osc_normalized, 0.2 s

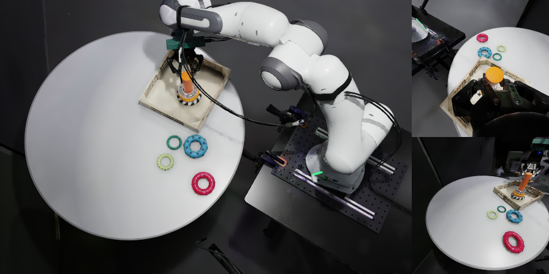R 611 22 165, -43 56 -71, 80 60 0, 39. Camera 237 503 1419, 15 -25 -96, -86 -52 0

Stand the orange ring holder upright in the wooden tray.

[0.001, 0.001, 0.005, -0.008, -0.003, 0.004, -0.59]
